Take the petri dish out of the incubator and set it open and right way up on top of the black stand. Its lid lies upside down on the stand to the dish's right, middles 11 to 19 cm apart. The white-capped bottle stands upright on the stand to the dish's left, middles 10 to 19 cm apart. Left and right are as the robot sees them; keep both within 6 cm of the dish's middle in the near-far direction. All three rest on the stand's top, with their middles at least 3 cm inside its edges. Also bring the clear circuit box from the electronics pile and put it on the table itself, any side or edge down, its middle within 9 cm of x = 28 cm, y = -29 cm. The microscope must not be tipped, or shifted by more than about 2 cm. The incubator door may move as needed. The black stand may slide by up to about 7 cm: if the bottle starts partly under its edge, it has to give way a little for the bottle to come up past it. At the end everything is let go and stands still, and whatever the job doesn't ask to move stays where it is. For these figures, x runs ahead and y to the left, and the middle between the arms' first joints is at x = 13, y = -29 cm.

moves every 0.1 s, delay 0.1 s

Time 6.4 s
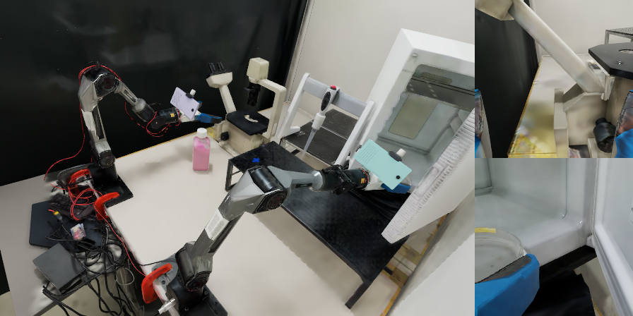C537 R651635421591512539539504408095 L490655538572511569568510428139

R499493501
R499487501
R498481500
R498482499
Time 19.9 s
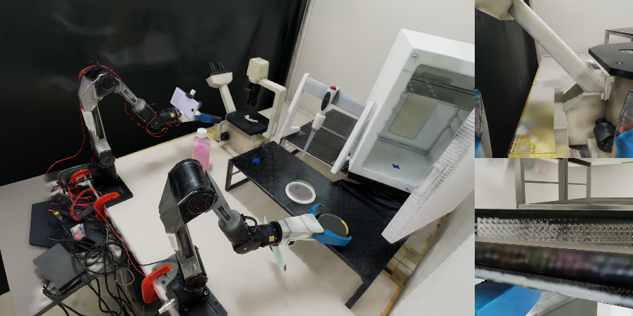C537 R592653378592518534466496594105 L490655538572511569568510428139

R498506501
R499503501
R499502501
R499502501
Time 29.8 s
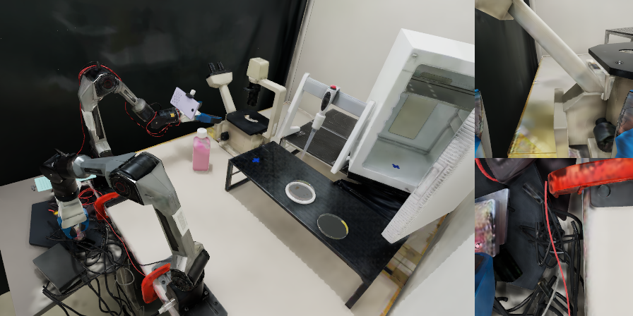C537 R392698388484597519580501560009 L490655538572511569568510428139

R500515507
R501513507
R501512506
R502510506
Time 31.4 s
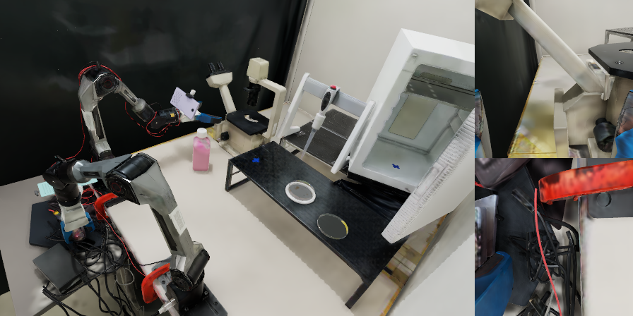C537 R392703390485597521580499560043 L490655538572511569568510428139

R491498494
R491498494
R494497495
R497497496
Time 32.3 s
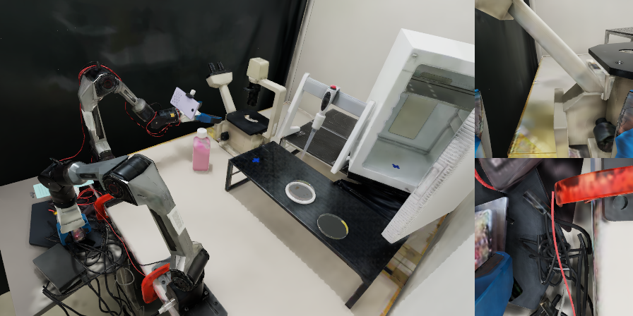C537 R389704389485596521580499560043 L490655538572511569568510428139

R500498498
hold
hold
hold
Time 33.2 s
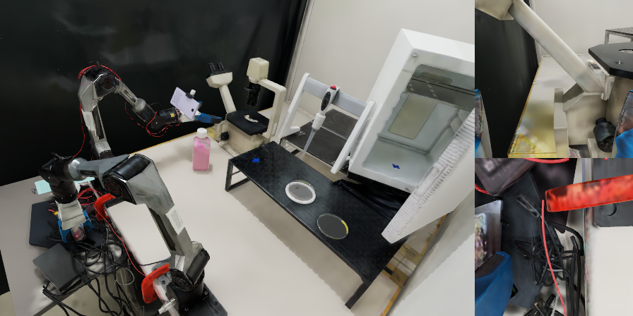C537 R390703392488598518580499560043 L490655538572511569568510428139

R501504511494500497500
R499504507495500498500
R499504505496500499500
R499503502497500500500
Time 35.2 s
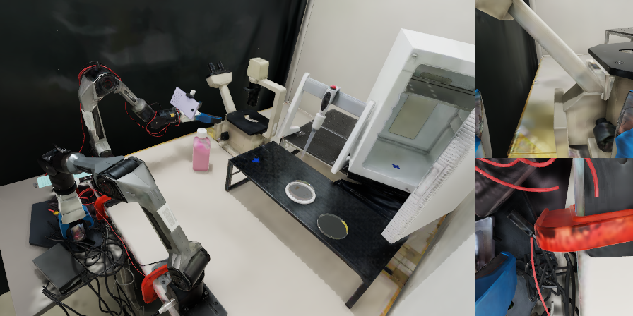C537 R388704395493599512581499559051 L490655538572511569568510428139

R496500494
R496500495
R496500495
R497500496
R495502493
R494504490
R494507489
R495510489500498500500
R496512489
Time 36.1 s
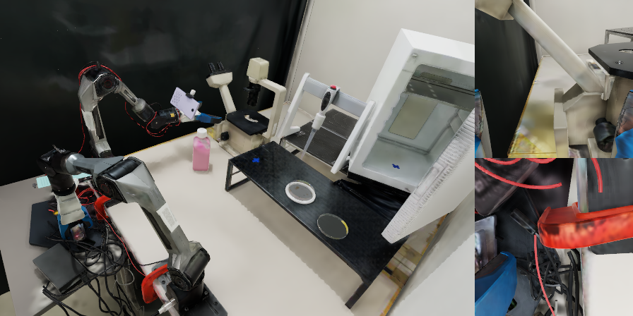C537 R388704395493599512582499558051 L490655538572511569568510428139

R496510489
R497511488
R497513487
R498513487
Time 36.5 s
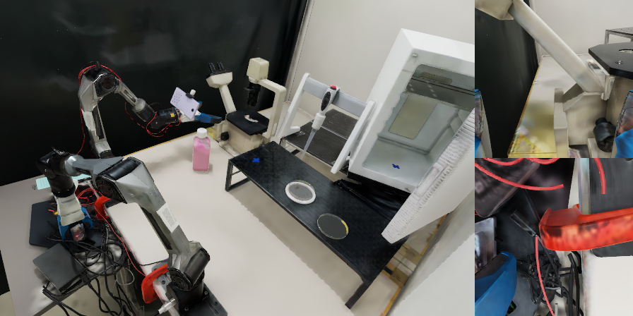C537 R388705395493599513581498558051 L490655538572511569568510428139

R498513487499497499500
R497511488
R497509490
R497509490
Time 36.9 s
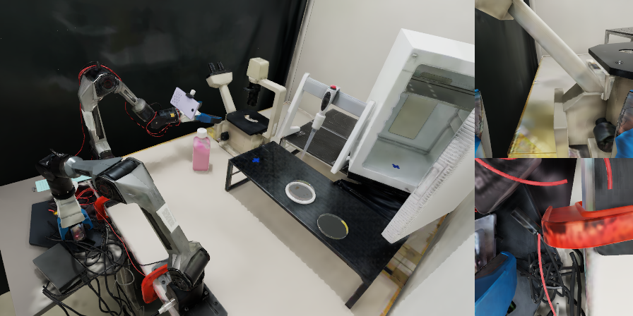C537 R388706394493599514581497559051 L490655538572511569568510428139

R497509490
R497509490
R497510490
R497509490
R497509490
R498512490499498500494
R498514489499498500494
R498515489
R499514491
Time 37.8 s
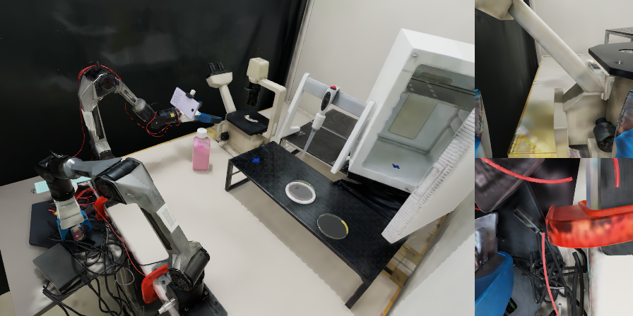C537 R388707393493599513580497560044 L490655538572511569568510428139

R499513493
R499513494
R499512494
R499510494
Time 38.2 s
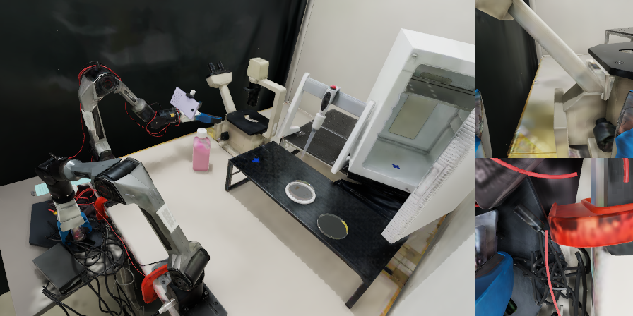C537 R388709392493599513580498560044 L490655538572511569568510428139

R500510494
R500510494
R500510494
R499509494
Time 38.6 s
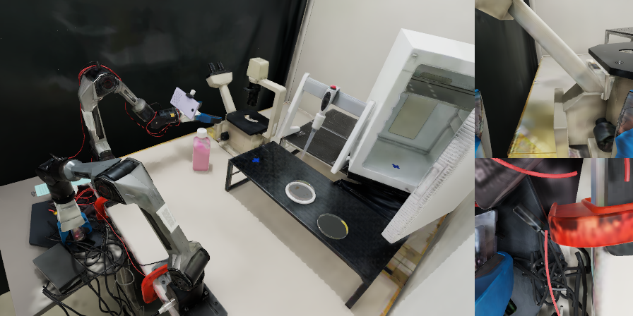C537 R388709392493599513580498560044 L490655538572511569568510428139

R499509494
R499509494
R499509494499499500460
R499509494499499500460
R500509496499500500471
R502509498499500499472
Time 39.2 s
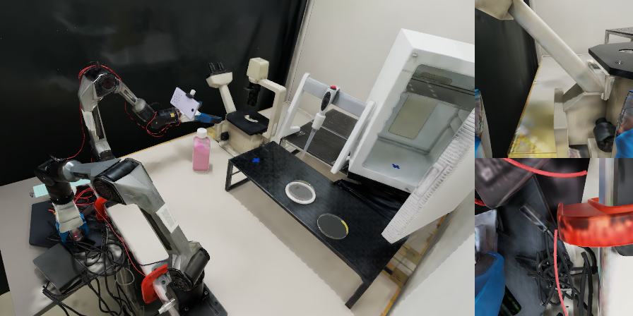C537 R387709391492599513579498561028 L490655538572511569568510428139

R502509498499500499472
R502509498499500499472
R506503501
R508497503
R512491507500500500490
R514486509
R516480509
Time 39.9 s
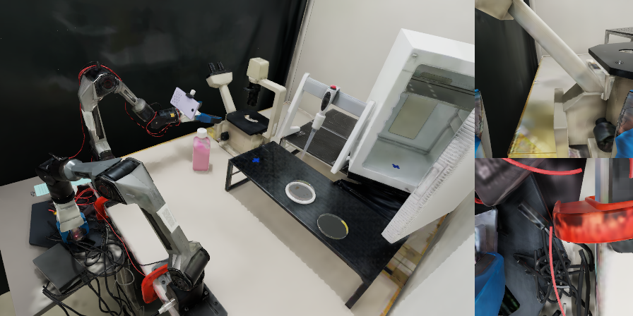C537 R388708391492599513579499561028 L490655538572511569568510428139

R518477508502500500490
R523466500504501501490
R528456493505501502490
R529453491506501502490
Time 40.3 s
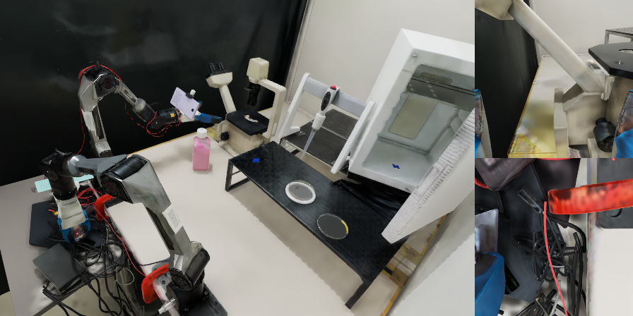C537 R391701389490599512579501562028 L490655538572511569568510428139

R531455495506502502490
R527471504505503500490
R523485513505503498490
R518495518505502497490
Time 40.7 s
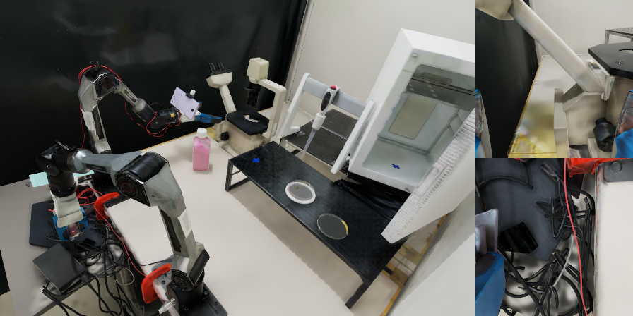C537 R394688381484598514578504562028 L490655538572511569568510428139

R517498519505502497490
R516497520505502497490
R514496520505502497490
R511496517504501498490
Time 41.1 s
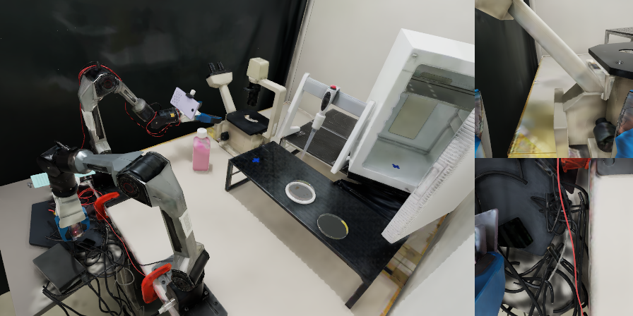C537 R396688382486598515579502562028 L490655538572511569568510428139

R508498512
R505499507
R503500502
hold
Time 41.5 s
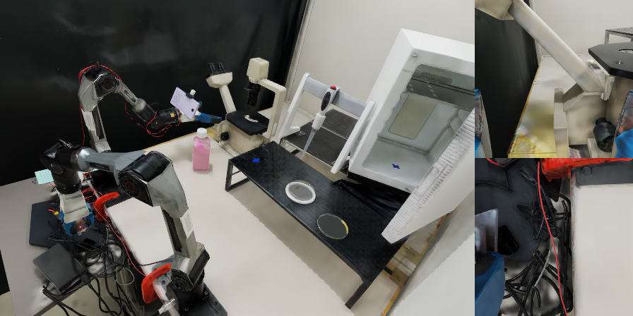C537 R398687385486597518579499561028 L490655538572511569568510428139

hold
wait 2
R510496504500502501490
R520492509500503501490
R529488515500504502490
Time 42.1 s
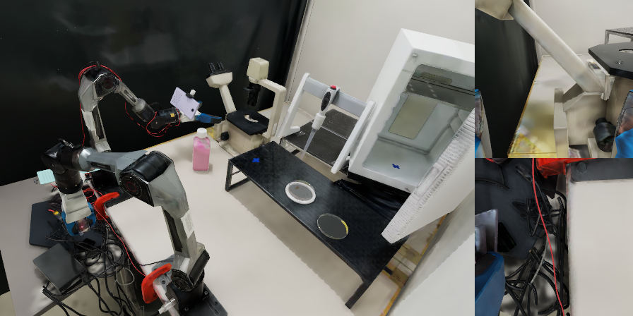C537 R400687386487597518580499560028 L490655538572511569568510427139

R533486517500504502490
R535487516500504502490
R534488515500504502490
R534492515499504502490
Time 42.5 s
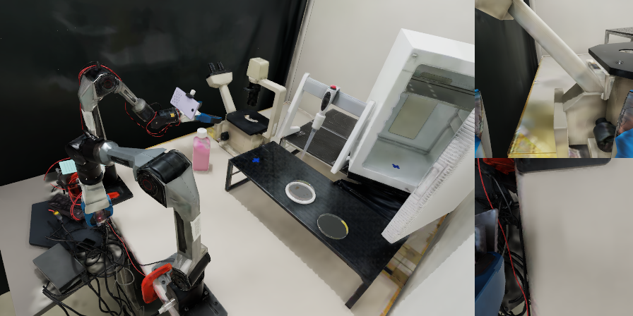C537 R413682392487597521583499555028 L490655538572511569568510427139

R535494515499504501490
R535498515498505501490
R535500515498505500490
R535502515498505500490
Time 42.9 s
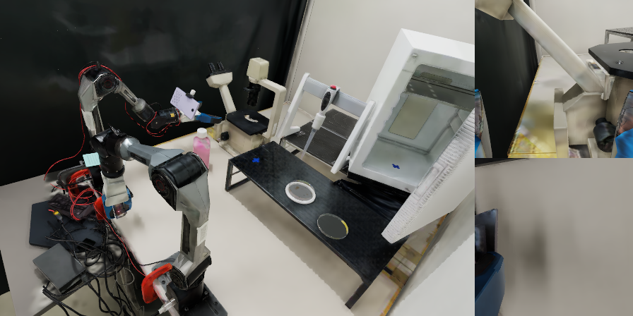C537 R425680399488597521587499550028 L490655538572511569568510427139

R535503516498504500490
R536504516498504500490
R535504516498504500490
R534503516498504500490
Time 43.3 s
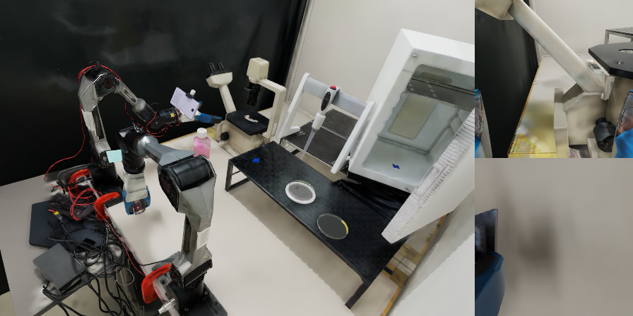C537 R439681404491598520590499544028 L490655538572511569568510427139

R534503517499504500490
R534503517499505500490
R535504517498505500490
R534507517498504500490
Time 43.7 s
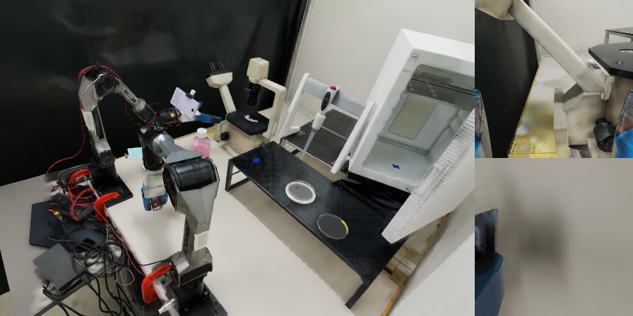C537 R452682410494598520592498538028 L490655538572511569568510427139

R534510516498504500490
R529517514497503500490
R524521513497503500490
R516521512497502500490
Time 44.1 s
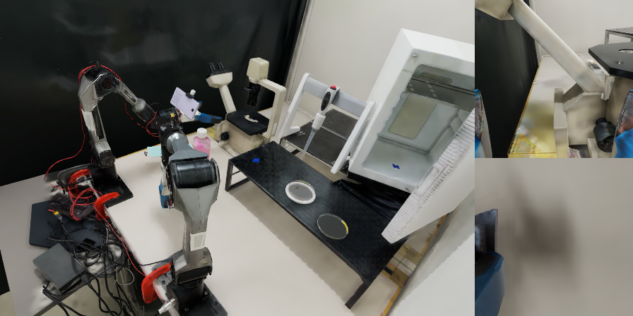C537 R464684415496598518594497533028 L490655538572511569568510427139

R510520511
R506518509498501501490
R504517508
R503515507
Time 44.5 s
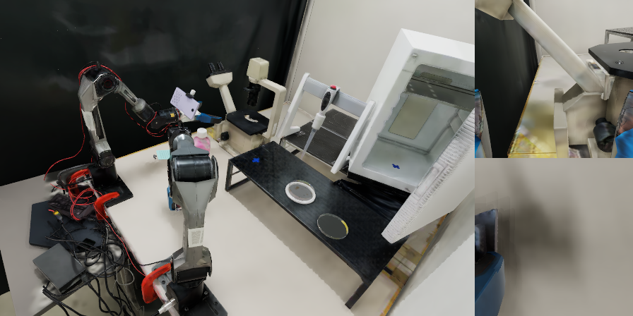C537 R470689418498599516595497532028 L490655538572511569568510427139

R500512505
R499511504499501501490
R498511504
R499512504
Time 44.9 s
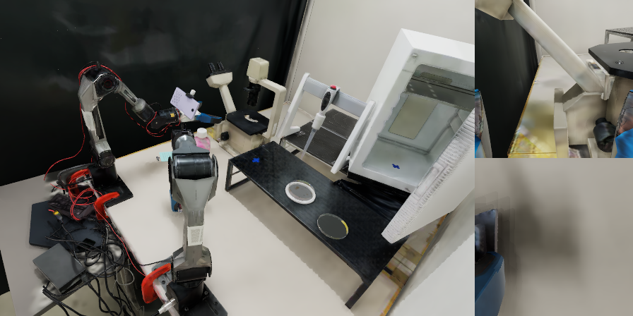C537 R471691418498599515595497531028 L490655538572511569568510427139

R499511504
R499510504
R498509504
R497509504
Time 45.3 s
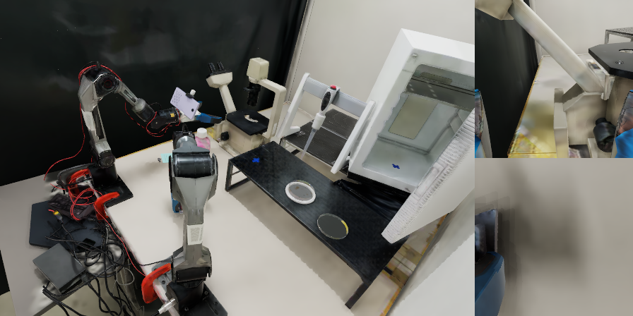C537 R472693419498599515595497530028 L490655538572511569568510427139

R496508503499500501534
R496507502499500501534
R496506502499500501528
R496505503499500501508
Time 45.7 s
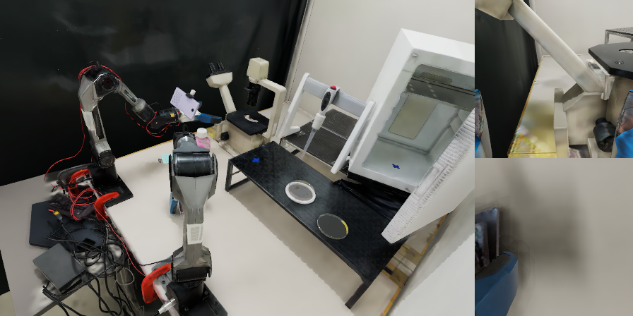C537 R473694419498599514595497530057 L490655538572511569568510427139

R496505503
R496503503
R497500504
R498499504
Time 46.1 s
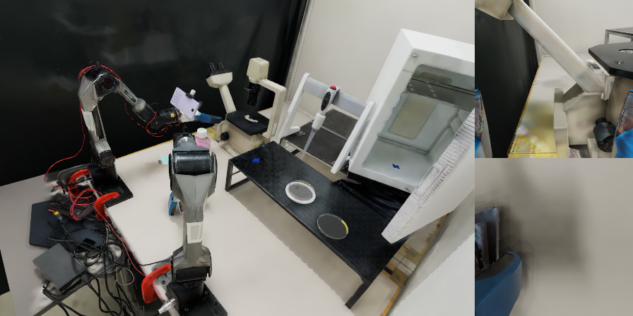C537 R472695419498599513595498530061 L490655538572511569568510427139

R499499503
hold
hold
hold
